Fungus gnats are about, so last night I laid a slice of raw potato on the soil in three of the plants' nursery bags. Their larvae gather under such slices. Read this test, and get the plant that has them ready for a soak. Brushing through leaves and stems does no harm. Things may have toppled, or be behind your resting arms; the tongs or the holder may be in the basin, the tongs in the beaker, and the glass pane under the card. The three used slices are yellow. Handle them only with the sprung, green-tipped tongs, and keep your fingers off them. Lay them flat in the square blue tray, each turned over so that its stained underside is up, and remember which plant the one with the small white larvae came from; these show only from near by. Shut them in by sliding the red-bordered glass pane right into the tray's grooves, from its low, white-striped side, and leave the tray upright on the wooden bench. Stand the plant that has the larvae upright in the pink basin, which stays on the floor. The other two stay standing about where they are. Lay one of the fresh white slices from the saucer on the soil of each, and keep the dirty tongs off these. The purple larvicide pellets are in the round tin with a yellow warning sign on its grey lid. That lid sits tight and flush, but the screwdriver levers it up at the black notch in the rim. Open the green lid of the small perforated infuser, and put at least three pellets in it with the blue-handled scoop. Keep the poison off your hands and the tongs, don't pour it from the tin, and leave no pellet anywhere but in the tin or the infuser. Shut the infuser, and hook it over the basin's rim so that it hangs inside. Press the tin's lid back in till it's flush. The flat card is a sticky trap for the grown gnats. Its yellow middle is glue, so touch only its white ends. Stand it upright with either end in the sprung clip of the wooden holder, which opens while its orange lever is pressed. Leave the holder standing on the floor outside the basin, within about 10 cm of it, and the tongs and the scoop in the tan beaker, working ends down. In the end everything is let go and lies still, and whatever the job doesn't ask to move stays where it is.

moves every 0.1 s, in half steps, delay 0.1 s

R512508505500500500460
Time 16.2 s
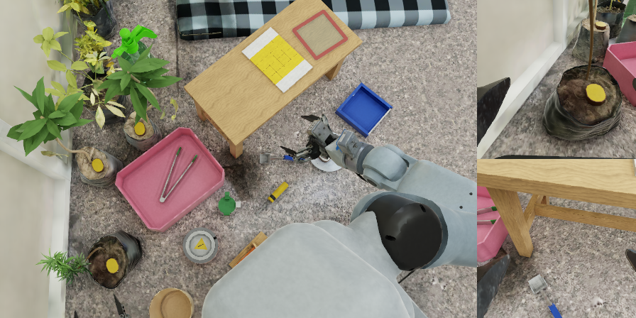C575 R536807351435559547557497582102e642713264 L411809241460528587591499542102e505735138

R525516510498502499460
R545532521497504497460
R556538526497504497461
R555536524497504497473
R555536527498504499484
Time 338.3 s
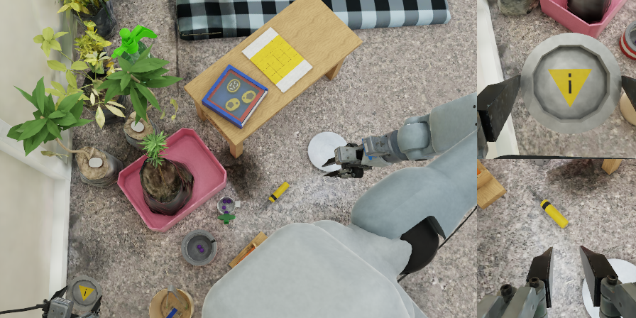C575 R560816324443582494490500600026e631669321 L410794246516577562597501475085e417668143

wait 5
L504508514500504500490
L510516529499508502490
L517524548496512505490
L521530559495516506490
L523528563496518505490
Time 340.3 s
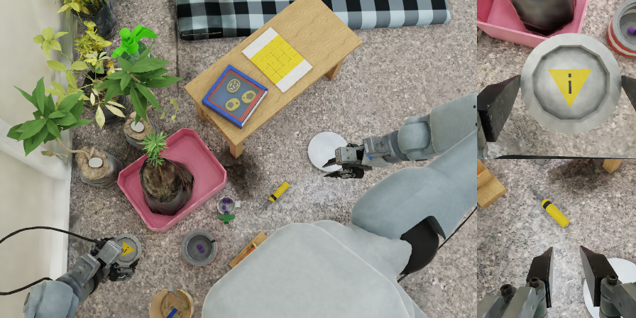C575 R560817324443582494490501600026e631669321 L430817273530585543578504438085e409709161

L554544516496522502490e508554538
L555544509496520502490
L560544506494522501490
L561544501494524501490
L561542496496522502490
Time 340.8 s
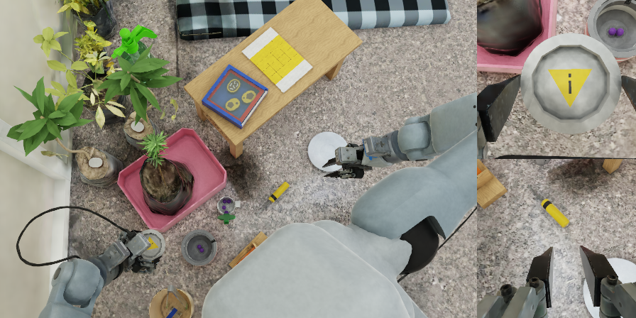C575 R560817324443582494490501600026e631669321 L446829276536588532562503422085e410721172

L562542491494522501490
L542528493496514499490
L536522494498512499490
L533524488499512502490
L543524486498512499490
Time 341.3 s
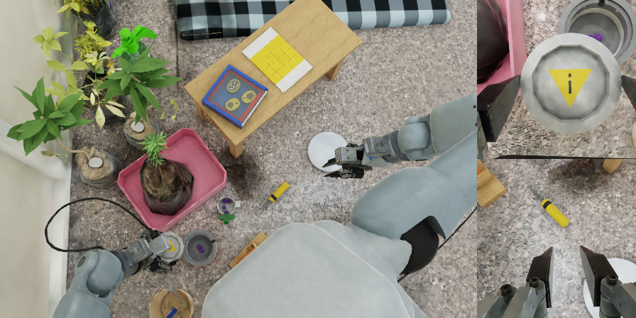C575 R560817324443582494490501600026e631669321 L457837274539589524551501414085e412727178

L534520487498510499490
L525516489497508500490
L519512492498506499490e510516503
L518510494498506499490e510514500
L512508495
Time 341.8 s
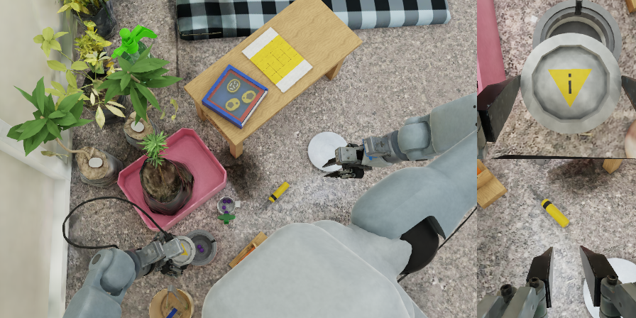C575 R560817324443582494490501600026e631669321 L463840272541589521545500411085e413730180

L514506496500504500490
L512508495
L517508496500504500490
L514506496
L508504496
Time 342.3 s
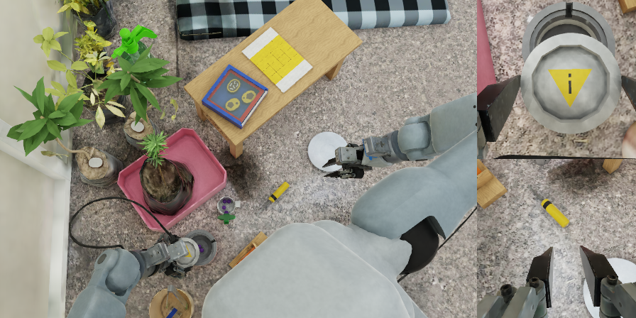C575 R560817324443582494490501600026e631669321 L466842271542589519542500409085e414731180

L504502498
hold
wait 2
L509502505
L516504508
L530508514
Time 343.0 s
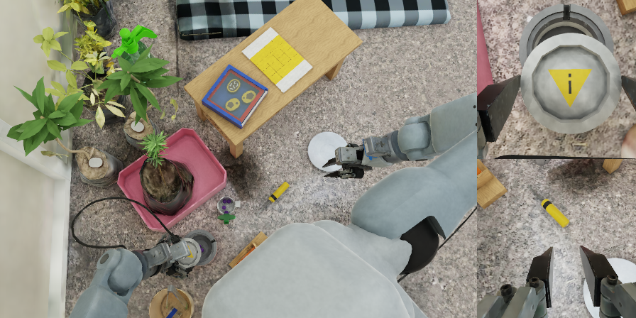C575 R560817324443582494490501600026e631669321 L467842271542589519542500409085e414732181

L534512518
L525508513
L516512508
L512518507
L513514506
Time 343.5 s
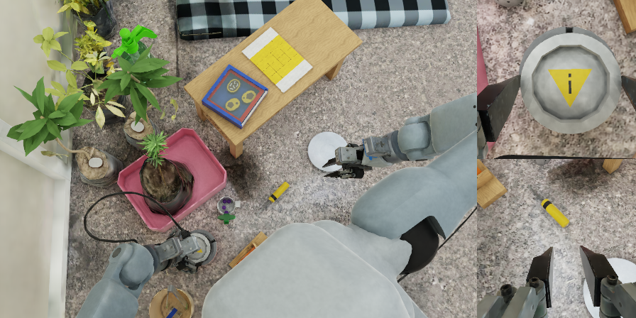C575 R560817324443582494490501600026e631669321 L473844275542589519542500409085e416736184

L504516501
L497516500
L500518497
L498516499
L498518499
